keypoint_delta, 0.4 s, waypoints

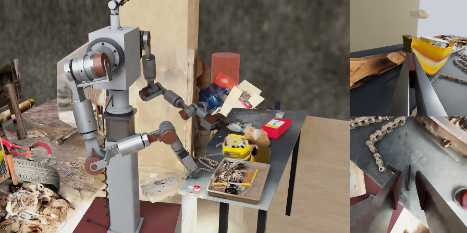R 93 888 1615, 45 88 16, 34 0 -94, 21. L 303 811 1972, 62 21 -76, -77 0 -63, 0. Base. Camera 908, 0 34 94, 100 0 0

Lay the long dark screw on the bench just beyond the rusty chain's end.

R495487499502501495499501503 L500500500500500500500500500 B500500500
